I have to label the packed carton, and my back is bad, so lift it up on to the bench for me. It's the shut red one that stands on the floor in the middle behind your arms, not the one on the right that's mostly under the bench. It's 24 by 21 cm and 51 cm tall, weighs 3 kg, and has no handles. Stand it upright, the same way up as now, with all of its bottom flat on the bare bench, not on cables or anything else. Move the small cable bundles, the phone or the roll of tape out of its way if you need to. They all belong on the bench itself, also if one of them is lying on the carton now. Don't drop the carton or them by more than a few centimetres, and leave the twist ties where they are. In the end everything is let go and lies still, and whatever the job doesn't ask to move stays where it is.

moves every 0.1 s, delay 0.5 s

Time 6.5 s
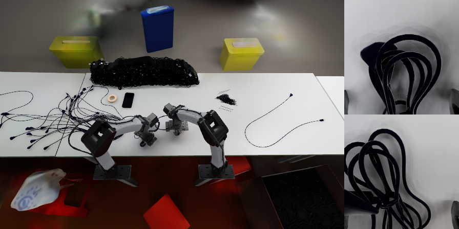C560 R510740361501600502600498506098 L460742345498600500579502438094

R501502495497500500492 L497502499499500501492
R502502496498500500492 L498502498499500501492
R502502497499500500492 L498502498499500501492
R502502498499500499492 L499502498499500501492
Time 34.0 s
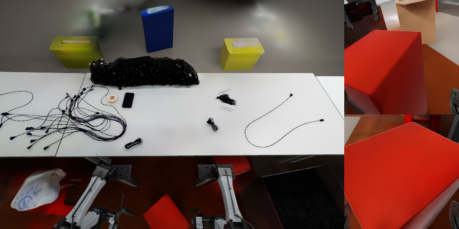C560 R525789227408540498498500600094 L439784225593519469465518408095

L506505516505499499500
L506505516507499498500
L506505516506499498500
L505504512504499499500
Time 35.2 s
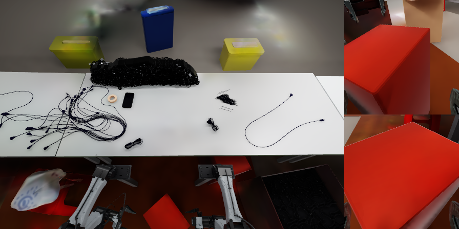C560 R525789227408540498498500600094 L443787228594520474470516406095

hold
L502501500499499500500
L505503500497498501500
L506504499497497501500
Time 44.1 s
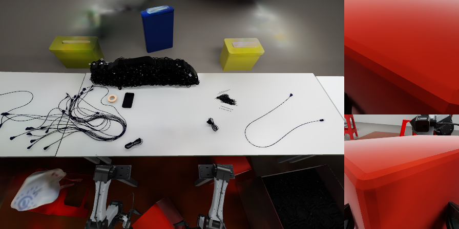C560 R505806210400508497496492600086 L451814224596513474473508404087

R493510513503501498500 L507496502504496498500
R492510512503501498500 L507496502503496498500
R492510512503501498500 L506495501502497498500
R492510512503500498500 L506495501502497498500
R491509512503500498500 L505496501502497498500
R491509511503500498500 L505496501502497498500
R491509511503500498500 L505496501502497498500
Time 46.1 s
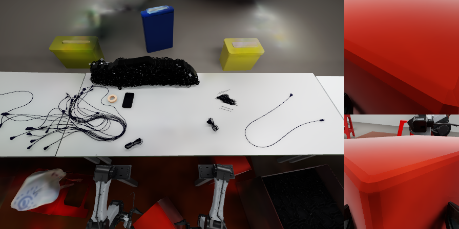C560 R507806211400508499498490599085 L453814225596514476474510404084

R463442531490530509500 L517429499481476488500
R464435537490531509500 L517420505481476487500
R464446540492531508500 L517431507482476487500
R465439545493532507500 L518422515484476486500
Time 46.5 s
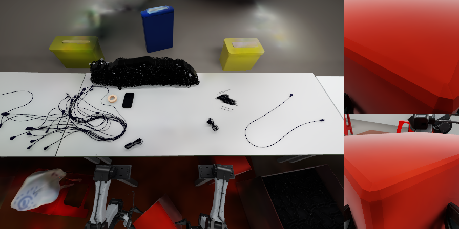C560 R507802212400508500499484599083 L453807227596516475473514405083

R465449545494531507500 L518431514485476486500
R467439547492531508500 L518421518485476486500
R467447545492530508500 L518430514483475485500
R469437547490530508500 L518419516482475485500
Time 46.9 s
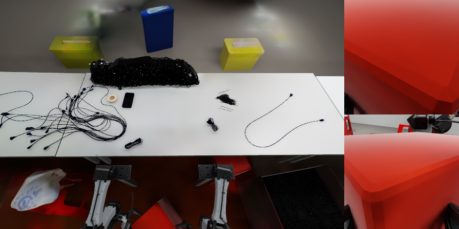C560 R507793210400507500499488599083 L453799225595517475473510404083

R468446544489530508500 L518429513482475485500
R470436546488530509500 L518418516481475485500
R470447544488530509500 L518429514482475484500
R472438548487530510500 L518419518481475484500
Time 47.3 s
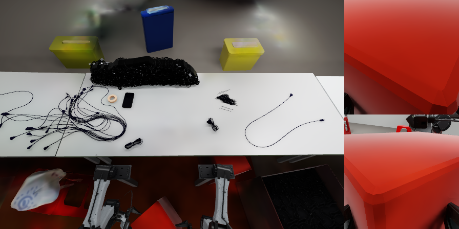C560 R507784212400507501501487599083 L453790227595519475472510404083

R471448546488530509500 L518430517482475484500
R473438549487530509500 L518420520483475484500
R473447547488530509500 L518430518483475484500
R474438549487530509500 L518420520483475484500
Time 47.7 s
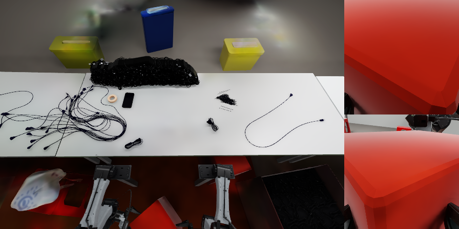C560 R507775213400508501500489599083 L453781228595519475473508404083

R474448547487530509500 L518430518483475484500
R475439549487530510500 L517421521483476484500
R474449548487530510500 L517432520484476484500
R476440551486530510500 L517423522484476485500
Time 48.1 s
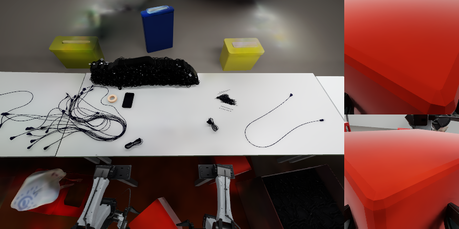C560 R508767214400508501500492600083 L453772229595519475473505404083

R475449549487530509500 L517433521485476485500
R476439551487530509500 L517424522485476485500
R476448549488530509500 L517435521486476485500
R477440552487530509500 L517427523486477486500
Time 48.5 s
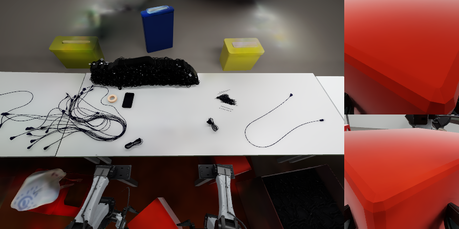C560 R508760215400508500500493600083 L453765229595519474473504404083

R476450551488530508500 L516438523487477487500
R477441555488529508500 L516430523486478487500
R477451552487529508500 L516441522487477488500
R477442554487528508500 L515433523487478488500
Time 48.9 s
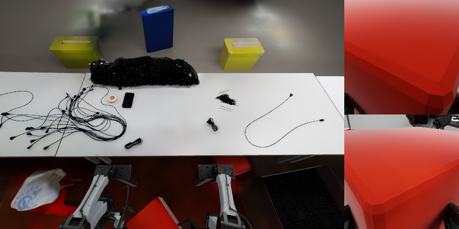C560 R508750216400507500499495600083 L454754230595517474473501404083

R477452552487528508500 L514444521487479489500
R478442556487527507500 L514436522487479490500
R477452553487528507500 L514447520488480491500
R478443556487527506500 L514439520488481492500
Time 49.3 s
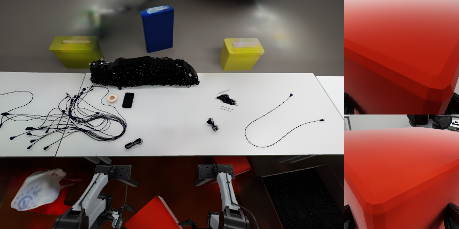C560 R509741218400507499499496600083 L454745231595515474474501404083

R477454553487527506500 L513450518488482493500
R478444557486525506500 L513441519488483493500
R477455554486526506500 L512452517488484494500
R478444557485524506500 L511443517488485495500
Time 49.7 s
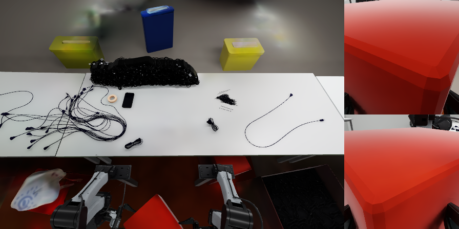C560 R509732220400505498498497600083 L454736232596512475475500403083

R476455553485525506500 L511454515489486496500
R478444557485523507500 L510443515489489496500
R477455553486524506500 L510456513489490497500
R478445556486522506500 L509445513490492497500
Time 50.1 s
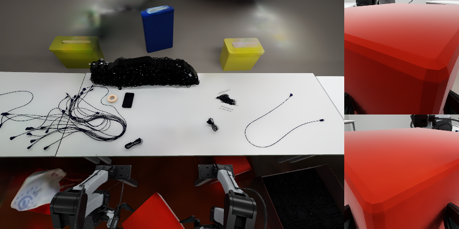C560 R510723222400505496496497600083 L455726234597508477477500403083

R479436557486520506500 L508436511490495497500
R478445555486520506500 L508444509490495498500
R479441554484519507500 L507439507490498497500
R481439555485517508500 L506432507490502495500
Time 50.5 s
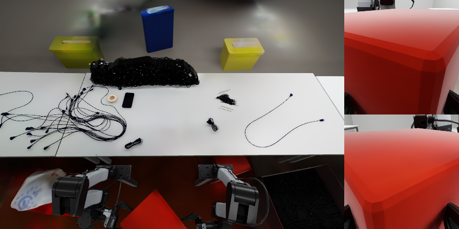C560 R511715225400503494494498600083 L455717235598504479479499402082

R481448552486518506500 L506440506491502495500
R483443552486516507500 L505433506491504493500
R485441554487515509500 L503428510493507489500
R484449551487515508500 L503436507492507490500
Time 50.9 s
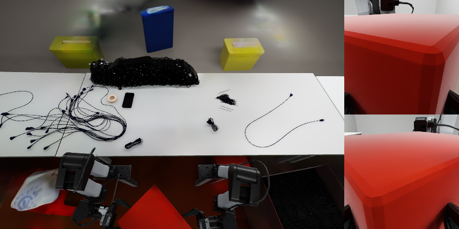C560 R511701230400498491491499600083 L456703239598500482482498402082

R486446551487514509500 L501429509492509487500
R488445552488514510500 L499425515493510482500
R490437557488513512500 L498414524491511478500
R489449547488513510500 L497427514492511479500
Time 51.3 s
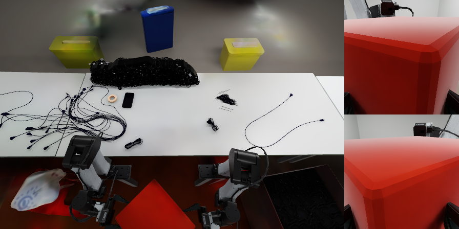C560 R512689235401492489489501599082 L456690243599497484484497401082

R489449546489512512500 L495428515493510475500
R490448545491512514500 L492426519494509471500
R489438549490513517500 L490418524493508469500
R488448542490512514500 L490425516493508471500
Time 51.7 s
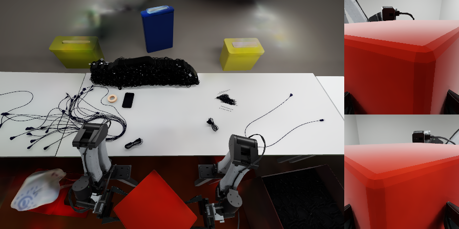C560 R513678242402485490490502599082 L456679250599495485485497401082

R488447539491512514500 L488423516493507471500
R485440537491513515500 L486415515492506472500
R486445535489513513500 L486419512490506474500
R486452531488512510500 L487424508489506476500
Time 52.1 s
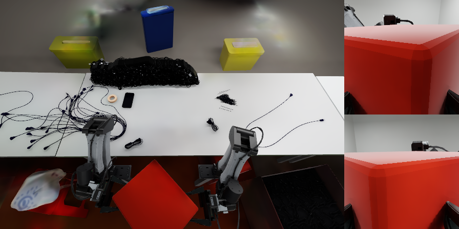C560 R513666251403475494493503600082 L457668260598487484483497401082

R485445534487513511500 L486416512488506475500
R486451533487513509500 L487422510488506476500
R486456533486513507500 L487426510487506476500
R485446535486514508500 L487416513487506476500
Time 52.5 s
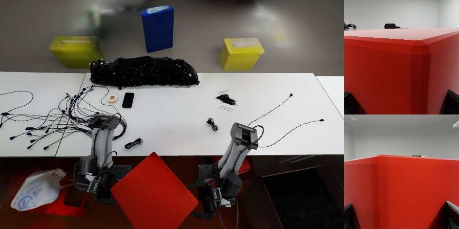C560 R512657255407465495494500600082 L456661265597481482482501402082

R485452534487514506500 L487421512488505477500
R486457535486513506500 L488425514486505478500
R485448538486514507500 L487418516486505477500
R485455536487514506500 L487424514487505478500
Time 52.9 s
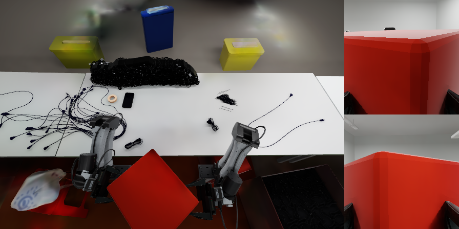C560 R511651256409459495495499600082 L456655266596479482482502402082

R486460536486514505500 L488428514487504479500
R486453537487514504500 L488420515487504479500
R486460536487514502500 L488426513488504480500
R486448538486514503500 L488413518487504480500
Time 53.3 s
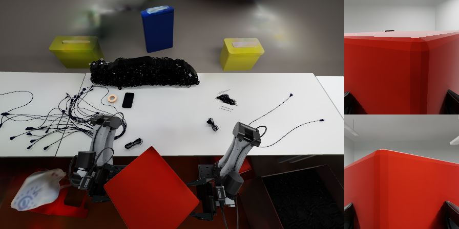C560 R511645256411455496495499600082 L455649267595476481481502402082

R487457539486514502500 L489423517486503480500
R489450542486514501500 L491417521487503481500
R490461541486513500500 L491428520487502481500
R492454544486513499500 L492420525486503482500
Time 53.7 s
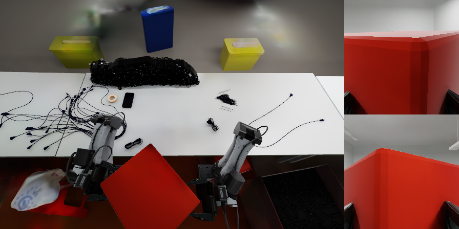C560 R510637256413451496496499600082 L455642267595476480480503402082

R492463542486513499500 L492430522487502481500
R496460547486513497500 L495426530486502483500
R500458551486512494500 L498425536486502484500
R500463549486513496500 L498430534487502483500
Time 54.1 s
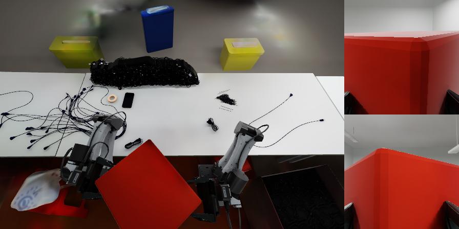C560 R510628257413451496497498600082 L454633269595477479479504402082

R505467555484513495500 L502435543486502483500
R510468562483513494500 L504439549487503483500
R508471556484513495500 L503442544487503482500
R507470552482513498500 L502443541485502481500
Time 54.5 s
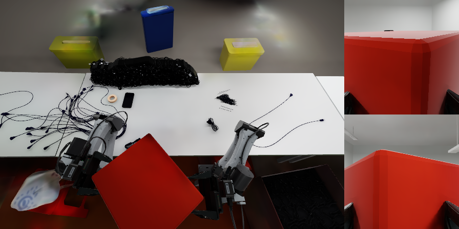C560 R510622259412453496497497600082 L454626271595478478478503403082

R511469554482513498500 L504446541486503479500
R516471561483513496500 L509448548488504478500
R520472568483514494500 L514447557488505477500
R517471559483513498500 L510446546488502476500
